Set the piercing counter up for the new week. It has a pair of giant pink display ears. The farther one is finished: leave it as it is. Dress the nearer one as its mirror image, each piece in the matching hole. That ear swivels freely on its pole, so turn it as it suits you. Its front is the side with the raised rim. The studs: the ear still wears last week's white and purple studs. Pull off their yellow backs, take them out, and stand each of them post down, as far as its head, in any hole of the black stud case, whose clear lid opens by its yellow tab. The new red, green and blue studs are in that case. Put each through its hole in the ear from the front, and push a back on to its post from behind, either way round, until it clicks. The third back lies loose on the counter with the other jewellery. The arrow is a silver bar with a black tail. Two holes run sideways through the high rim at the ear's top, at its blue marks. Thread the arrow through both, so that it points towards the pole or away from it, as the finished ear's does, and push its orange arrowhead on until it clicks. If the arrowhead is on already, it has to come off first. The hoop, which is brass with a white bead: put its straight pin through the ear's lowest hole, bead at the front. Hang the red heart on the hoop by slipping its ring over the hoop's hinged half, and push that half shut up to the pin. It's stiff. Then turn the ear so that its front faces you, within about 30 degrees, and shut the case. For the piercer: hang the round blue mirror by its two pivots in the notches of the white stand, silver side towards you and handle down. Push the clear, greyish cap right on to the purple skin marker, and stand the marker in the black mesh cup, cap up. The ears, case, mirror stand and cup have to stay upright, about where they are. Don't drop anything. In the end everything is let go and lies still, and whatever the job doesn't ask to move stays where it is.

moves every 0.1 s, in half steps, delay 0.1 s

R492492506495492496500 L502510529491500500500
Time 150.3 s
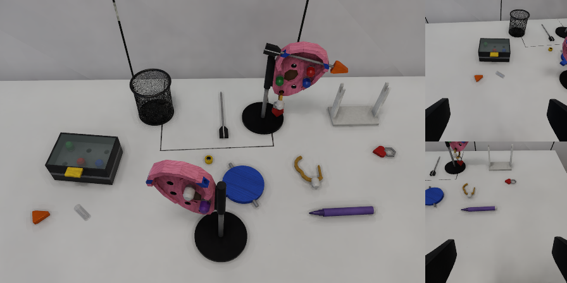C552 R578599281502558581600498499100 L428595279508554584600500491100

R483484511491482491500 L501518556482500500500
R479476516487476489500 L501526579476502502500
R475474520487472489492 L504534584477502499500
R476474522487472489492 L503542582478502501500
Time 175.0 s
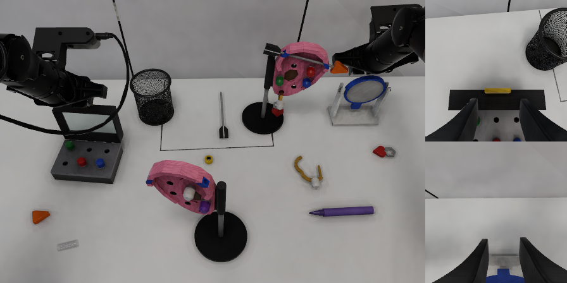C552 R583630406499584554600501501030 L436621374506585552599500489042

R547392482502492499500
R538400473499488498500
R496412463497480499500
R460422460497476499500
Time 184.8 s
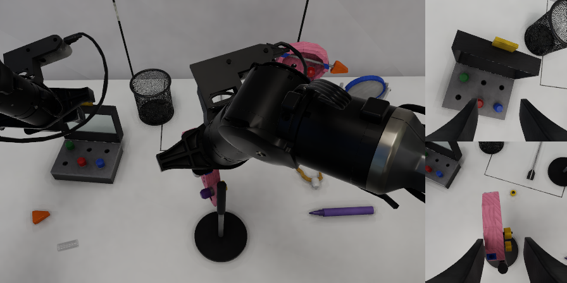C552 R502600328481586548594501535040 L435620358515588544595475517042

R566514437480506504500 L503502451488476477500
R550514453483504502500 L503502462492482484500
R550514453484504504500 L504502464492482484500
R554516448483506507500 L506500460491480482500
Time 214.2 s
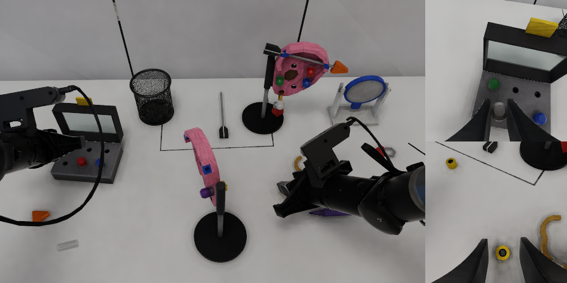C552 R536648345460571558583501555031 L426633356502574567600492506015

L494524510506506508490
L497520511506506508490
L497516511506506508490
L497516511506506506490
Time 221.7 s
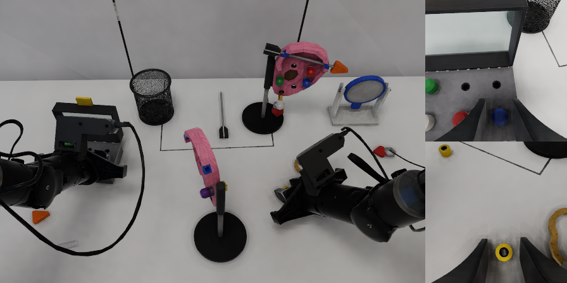C552 R536655345460571559583501555031 L443645357513571569598500482026

L501512493
L501508493
L499506494
L499506494
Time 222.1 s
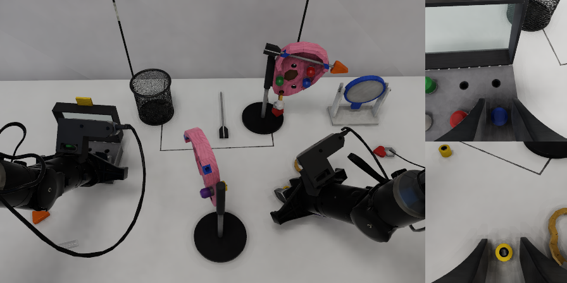C552 R536655345460571559583501555031 L443646357513571569598500482026

L499508494
L499506494
L500504496
hold
hold
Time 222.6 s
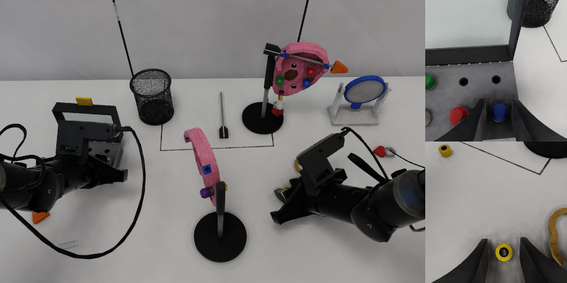C552 R536655345460571559583501555031 L443647356513572568598500482026

hold
R500500500500500500469 L500500500500502500475
R500500500500500500469 L500500500500502500475
R502500499500500500484 L500500500500500500486
R502500499500500500485 L498500501500500500487
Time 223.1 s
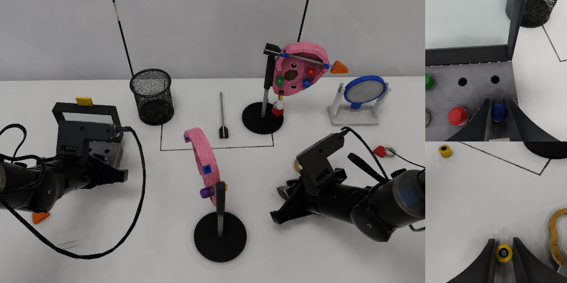C552 R536655345460570559583501555016 L443647356513572568598500481015

R502500499500500500485 L498500501500500500487
R502500499500500500485
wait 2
R507472505499506498490 L500494500
R515444510496510497490 L500488500
R519424515496514497490 L499484498
R529418530496526497490 L499476498
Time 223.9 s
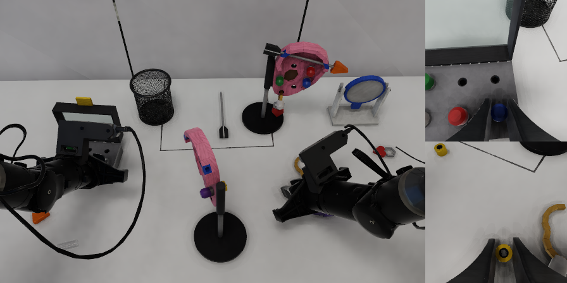C552 R538652345464573557585501552016 L443647356513572568598500481015

R540424540495536498490 L499470498
R543430534489540501490 L500458500
R541432526485544506490 L500446500
R528434510482544512490 L516440496501492488490
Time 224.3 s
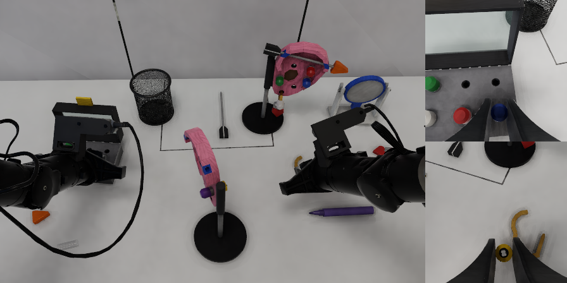C552 R544643349477578558594502535016 L443643355513572568598500481015

R518438500479540516490 L530438493501486477490
R502446490475534520490 L544452493502480465490
R490454485475530525490 L550466492503476460490
R480466484476528527490 L550478487502474456490
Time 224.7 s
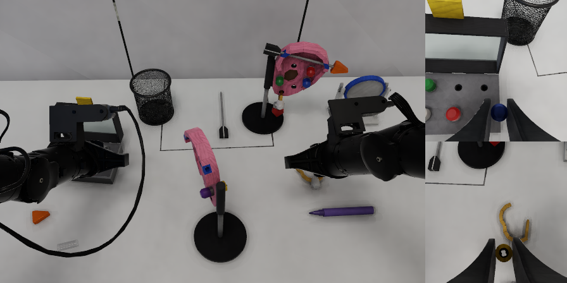C552 R547636348484585550599512511016 L448636354517570569599488488015

R474472482474528528490 L549480485503474455490
R468480483475528529490 L545478487503474455490
R464486483474526532490 L545476487503476455490
R458494484475524534490 L544474488503476455490
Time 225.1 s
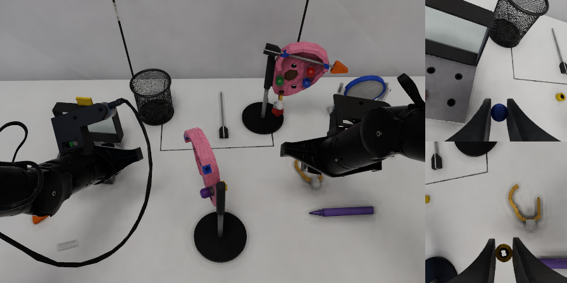C552 R543634343479590538596526493016 L456635351522566572594466502015

R453500484473524535490 L543474486503476455490
R449500489473522535490 L540474486501476454490
R445496491474522536490 L539476484501476454490
R443490494477520537490 L536476483501476454490
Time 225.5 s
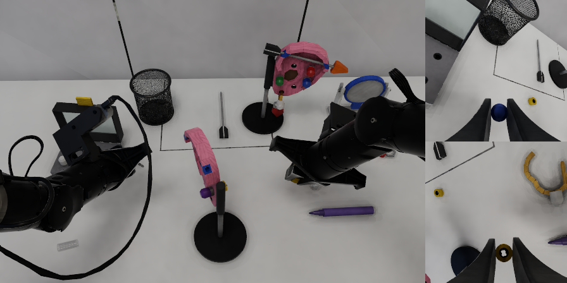C552 R535636339466591525588540474016 L463634348527561574582445515015

R442484497477520537490 L535474481501476454490
R439480501478518539490 L533474480498476454490
R438476503478518539490 L531474481498478454490
R437470509479518541490 L530474480498478454490
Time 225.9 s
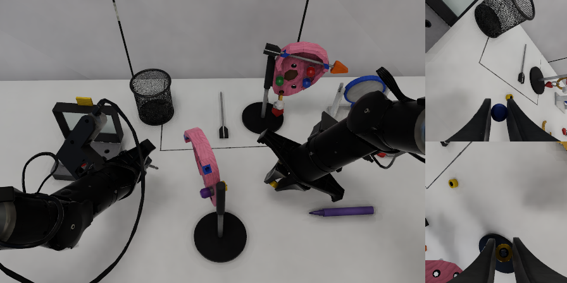C552 R526637337451586516575551457016 L469632344532556577564428526015

R436464512480518543490 L529474478498478454490
R439458517482518543490 L526474477498480454490
R441454520482518543490 L524472478498480454490
R443450526485518544490 L523472479496480454490
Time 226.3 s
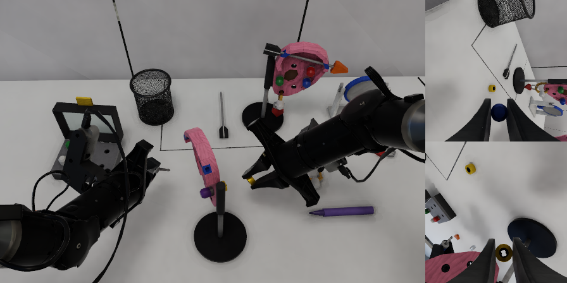C552 R515634337435575511557558442016 L474631340535550579541416535015

R444446530485520544490 L522472477495480453490
R436448520489516540490 L518474479496482454490
R434454512494512531490 L515476481497484461490
R437460504497508524490 L512478484498488467490
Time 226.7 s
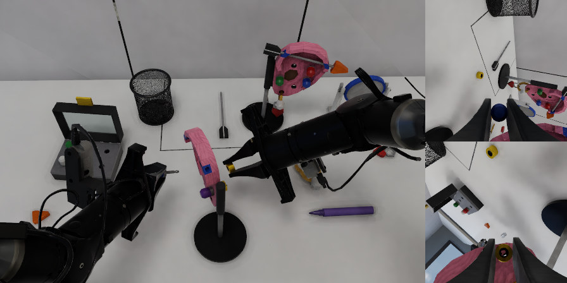C552 R506629339422561512537561430016 L477628336538545581515411542015

R455468501500504516490 L507482492500492479490
R476476506503502510490 L507480487498490474490
R491480509506500506490 L510478481496488466490
R496482509505500504490 L515478485496488468490
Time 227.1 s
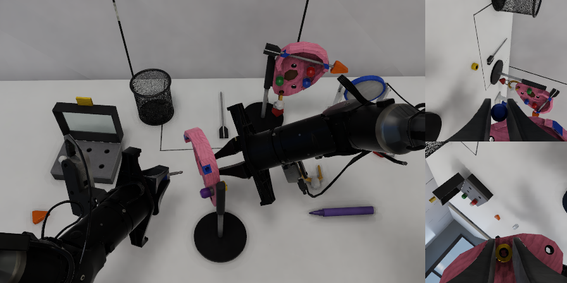C552 R499626339418556512531562428016 L479627334540541582500411545015

R496484509506500503490 L520480494498490476490
R498482508505500504490 L519482501500494484490
R497486506 L519484506502496487490
R497488504 L520486508502496487490
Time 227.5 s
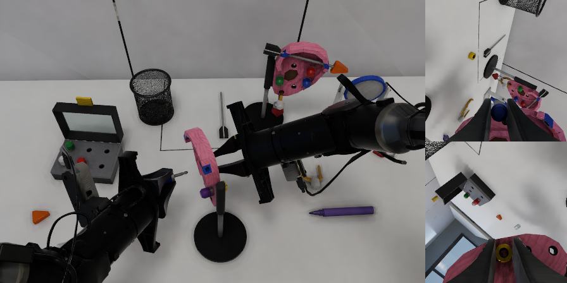C552 R499626339417555513530563428016 L482625332541538583486413547015

R501492502 L522488507502496490490
R501496502 L521488505500496491490
R501496502 L514490504501498493490
L509494504
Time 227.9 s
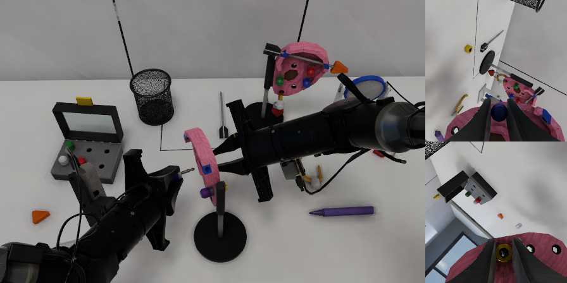C552 R499625339417554513530564429016 L485624333541536584481414547015

L506496503
L505494504
L505492504
L506492503
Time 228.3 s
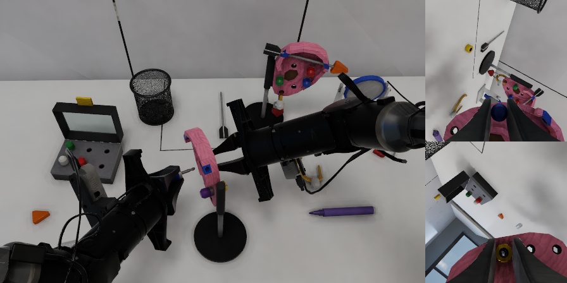C552 R499625340417554513530564429016 L485624333541536584480414547015

L504494503
L504496503
hold
hold
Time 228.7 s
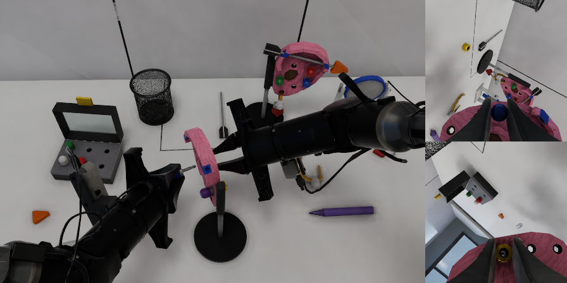C552 R499625340417554513530564429016 L485624333541535584479414546015

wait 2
R495500498500502500490 L504500503
R489500497500504500490 L506498506501504502490
R489500497 L506498506
R494504497
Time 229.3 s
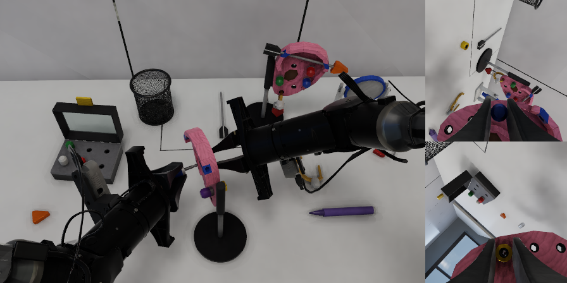C552 R498624340416553514528564429016 L486623334543534584480414546015

R498508496 L498504501
R500510496 L496506500
R500510496 L496508500
R500508496 L496506500
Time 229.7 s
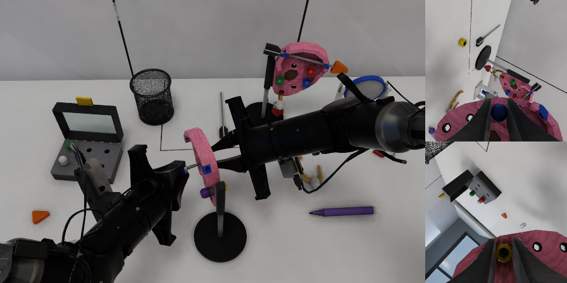C552 R498624340416553515528564429016 L487623334543534584480413545015

R499506498 L497506499
L499504498
hold
hold
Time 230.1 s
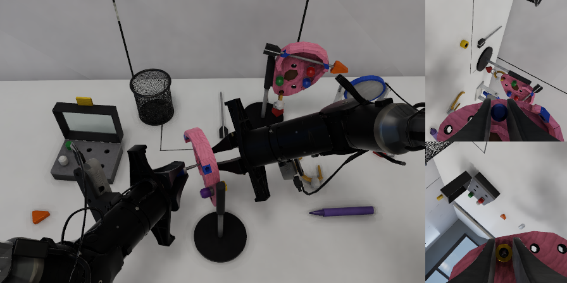C552 R498624340417554515528564429016 L487623334543535583480414546015

hold
R501502497 L498502501
R501504497500502500490 L496502502
hold
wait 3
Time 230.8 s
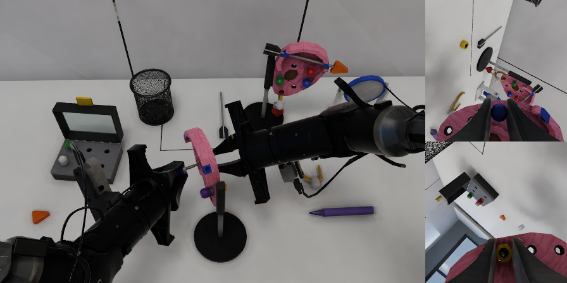C552 R498625339417554516528564428016 L486623334543535583481413546015

R500496500
R500496500
hold
hold
hold
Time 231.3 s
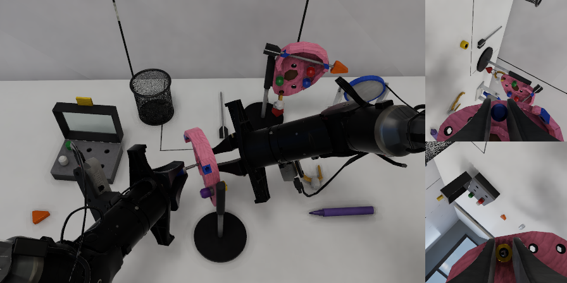C552 R498624339417553516528564428016 L486623334543535583481414546015

hold
L502502499
L504502500
L508500502
L513498507
L516496509
L521494509
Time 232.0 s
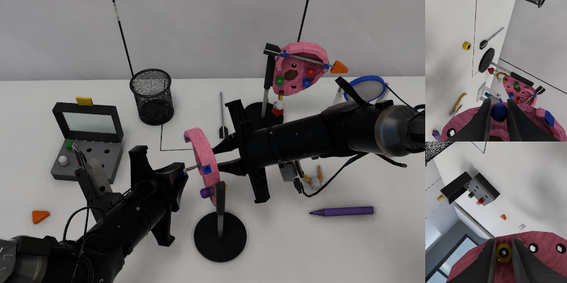C552 R498624339417553516527564428016 L487624334543536583481414547015

L517494507
L514492504
L513492502
R498498496 L513492502
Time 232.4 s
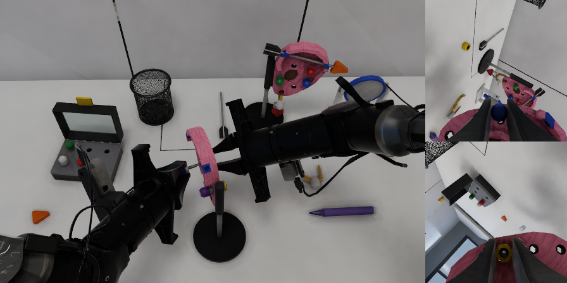C552 R498624340417554517527564428016 L487625335542536583480414547015

R498500496 L513492502
L513492502
R498500496 L513492502
R496500497 L512492501
R495500496 L509494500
R495500496 L509494500
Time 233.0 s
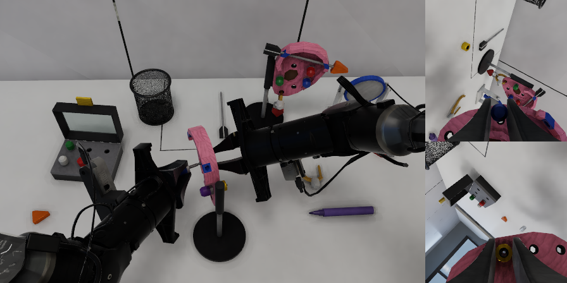C552 R499624340417554517527564428016 L488625336541536584480414547015

R495500496 L506494499
R495498496 L506494499
R495498496 L506494499
R495498496 L506494499
R495500496 L506496499
R495498496 L504496500
R495498496 L504496500
R495500496 L504496500
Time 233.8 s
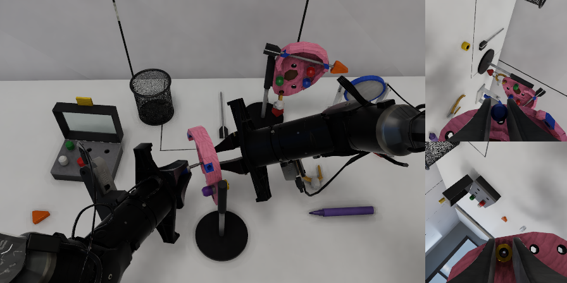C552 R499625340418554517527564428016 L488625336541536584480414547015

R496500497 L504496500
R496500497 L504496500
R496500497 L504496500
R496500497 L504496500
R496498497 L504496500
R496500497 L504496500
R496500497 L504496500
R496500497 L496496497
R496498497 L491496496
R496498497 L488496495
R496500497 L484496491
L479498491
L476498490
L480496492
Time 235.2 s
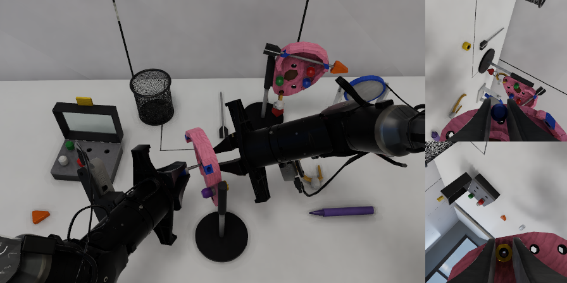C552 R498624339417554516528564428016 L487625335542536583481414547015

R505500504 L482496496
R506500506 L484498500
R506500506 L484498500
R506500506 L484498500
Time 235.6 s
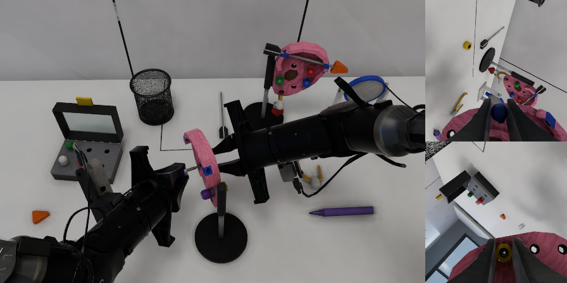C552 R497624339417554515528564428016 L487624334543536583482414547015

R506500506 L484498500
R505500504 L484498500
R505500504 L485500501
R507502510 L483508502
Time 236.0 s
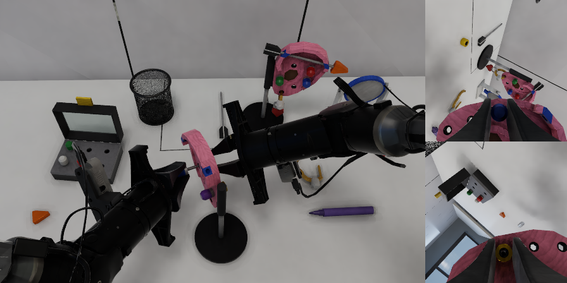C552 R497624338416553514528564429016 L487623334545534583481413546015

R508504511501506497490 L486508503
R508502511501506497490 L489506501
R507502510 L494506501
R506502508 L494506501
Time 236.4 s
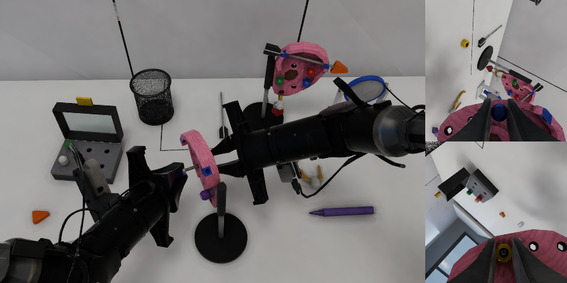C552 R497624338417553514528564428016 L486623333544534583481413546015

R505502504 L496504500
R504500503 L497504499
hold
hold
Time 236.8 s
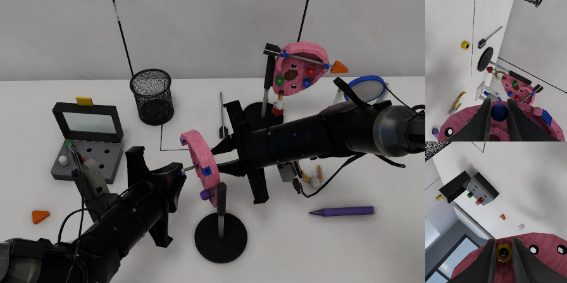C552 R497625339417554516528564428016 L486624333544535583481413546015

hold
hold
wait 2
R499502498500492500490 L500500496500494500490
R496502497500484500490 L502500490498486501490
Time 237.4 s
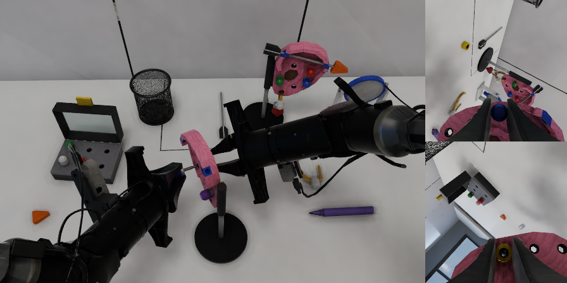C552 R497624339417554516528564428016 L485624334543535583480414546015

R494500497500482500490 L502498490500486500490
R494504494500486500490 L502496495503492501490
R497506495499492498490 L505492502
R498506496499494498490 L508492502
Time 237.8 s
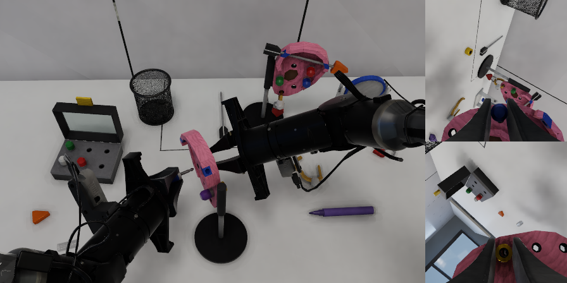C552 R497624339416553512531564430016 L484624332537536586477414546015

R498506496 L508494502
R498506496 L508494502
R498504496 L508496502
L505498502
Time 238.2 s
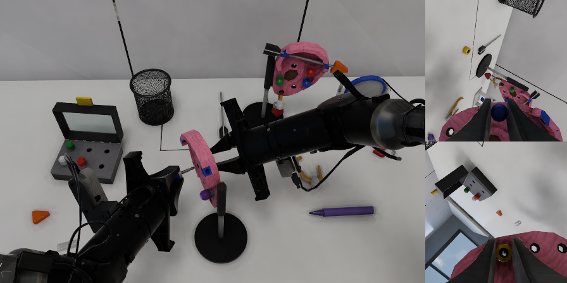C552 R497624339416554510533564430016 L485624332537535586477414545015

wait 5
R500502500
R499502498
hold
hold
hold
hold
R496502497 L502500499
R494502497 L504500500
R495502496 L508500502
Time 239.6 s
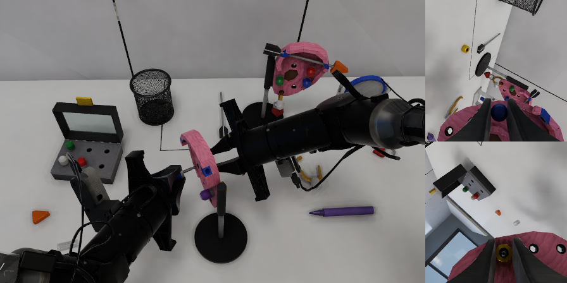C552 R497624339416554509533564431016 L486623332537535586478413545015

R496502497 L513500507
L509500504
L509502504
L512502505
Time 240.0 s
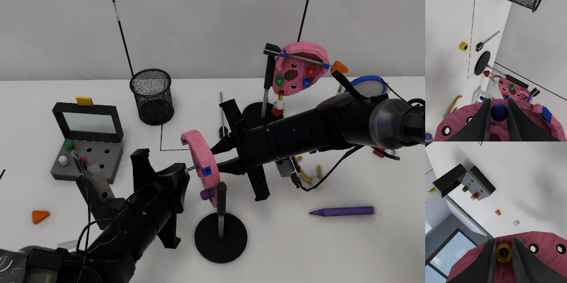C552 R497624339416554509534564431016 L487623333537534586478413544015

L510502506
L505502502
hold
hold
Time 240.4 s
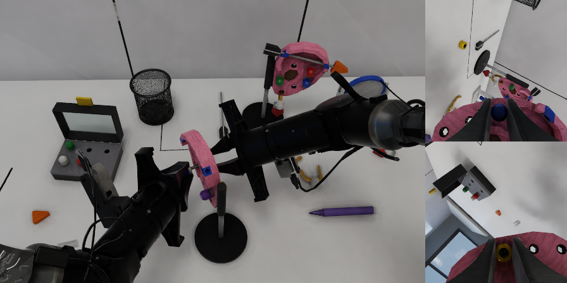C552 R496625339416554510533564431016 L488623334537534586478413544015

hold
L505502502
L511502503
L514502506
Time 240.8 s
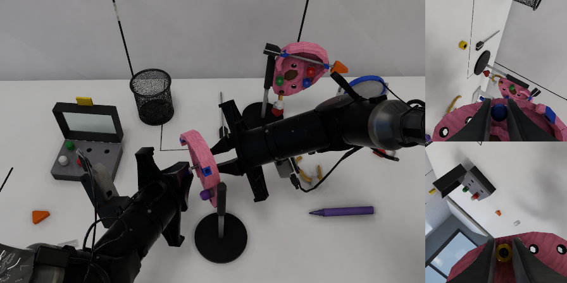C552 R496625339416554510533564431016 L489623334537534586478413544015

L515500508
L512500505
R498498496 L508500502
R498498496 L505500502
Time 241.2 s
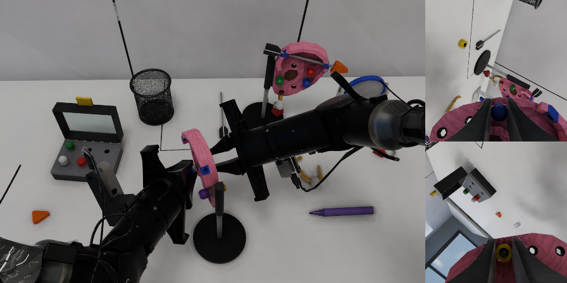C552 R497625339417554511533564431016 L490624335536535586477413544015

R498498496 L504500500
R498498496 L504500500
R498498496 L504500500
hold
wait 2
